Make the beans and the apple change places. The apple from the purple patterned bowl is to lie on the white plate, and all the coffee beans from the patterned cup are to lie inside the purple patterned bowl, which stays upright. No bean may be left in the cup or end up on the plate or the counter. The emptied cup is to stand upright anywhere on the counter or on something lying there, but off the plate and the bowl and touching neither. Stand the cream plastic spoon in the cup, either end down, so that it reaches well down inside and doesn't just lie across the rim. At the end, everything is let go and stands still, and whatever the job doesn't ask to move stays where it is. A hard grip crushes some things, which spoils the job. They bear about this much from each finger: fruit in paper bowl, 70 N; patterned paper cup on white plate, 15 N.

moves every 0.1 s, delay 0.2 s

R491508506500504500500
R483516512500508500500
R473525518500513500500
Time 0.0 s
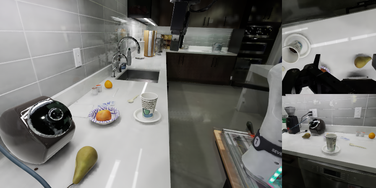C523 R521512354496600500465499406089e641451335

R467531523500515499500
R464533526500517499500
R471524520500513499500
R470523520501513500500
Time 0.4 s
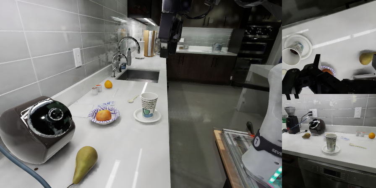C523 R514520358496600499453497412089e635450336

R468521520501514500500
R464522523502515500500
R471517520502512500500
R468519521502512499500
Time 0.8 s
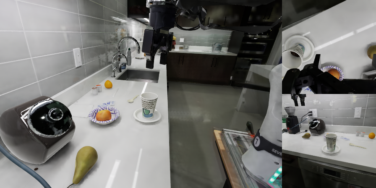C523 R507528363496600499442497419089e626448339

R466521522501514499500
R462523524501515500500
R468518520501512500500
R467520521501512499500
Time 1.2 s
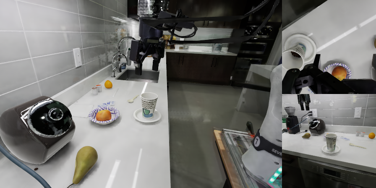C523 R500535368497600499432497427089e617447341

R466521522502514499500
R462524525502516500500
R468519520501512500500
R467521521501512500500
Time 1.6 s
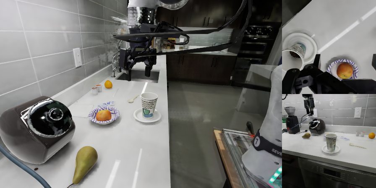C523 R492542374497600499423497436089e608447345

R465522522501513500500
R462525525501515500500
R468519520501512500500
R466521522501512499500
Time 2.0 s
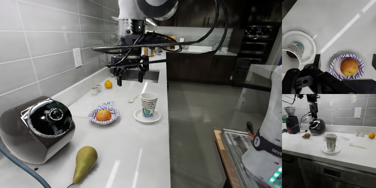C523 R485549379498600499416497446089e598449349

R464523523501514499500
R461525526501516500500
R467520522501512500500
R467522523501512500500
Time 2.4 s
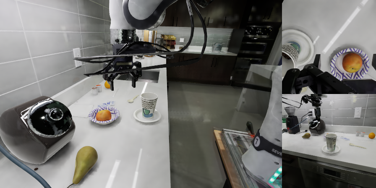C523 R477556383499600499410498457089e589452354

R465523524501514500500
R461526527501516500500
R468521522501512500500
R467522522501512500500
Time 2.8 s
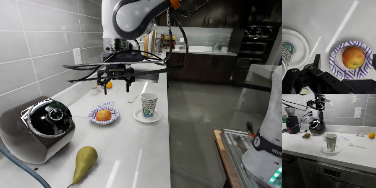C523 R470563388499600498405499469089e580457358

R467521521501512500500
R468519521502512500500
R470517520502510500500
R473515517502509500500
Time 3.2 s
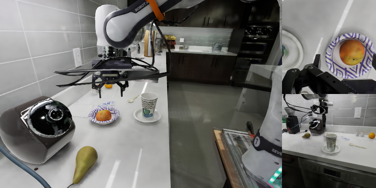C523 R463570393499600498402499480089e572462362

R476512514502507500500
R480509512502506500500
R483506510502505500500
R485505509502505500500
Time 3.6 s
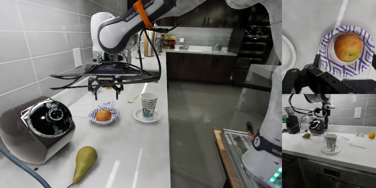C523 R458575397499600498401499487089e566467364

R486504509502505500500
R486504508502504500500
R487504508502504500500
R489503507502503500500
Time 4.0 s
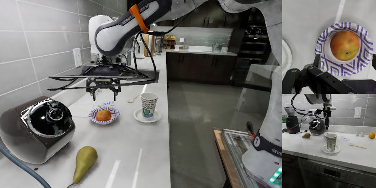C523 R456576398499600498400499491089e564469365

R491501506
R493500505
R494499504
R494499504
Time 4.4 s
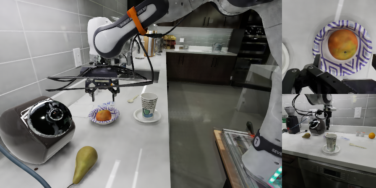C523 R455578399499600498400499493089e563471366

R494499504
R495499503
R497500502
hold
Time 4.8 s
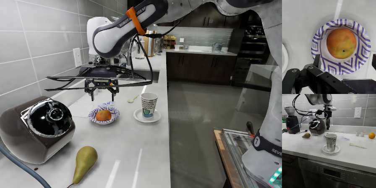C523 R453577400498600499400498494089e562471366

hold
hold
R502499500
R502499499
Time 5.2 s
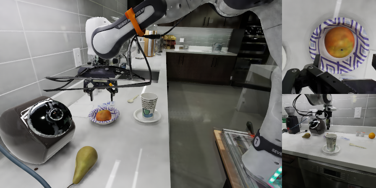C523 R453578400498600500400498494089e561472365

R502499499
R502499499
hold
hold
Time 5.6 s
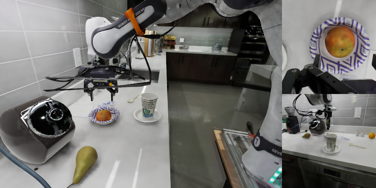C523 R453577400499600500400499494089e561472366

hold
R500512499
R500525499
R500537499
R499542500
R497541501
R497534501
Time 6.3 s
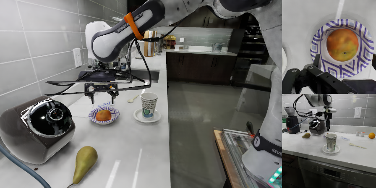C523 R454584400501600499400501494089e559474366

R497524501
R497518501
R498515501
R498514501
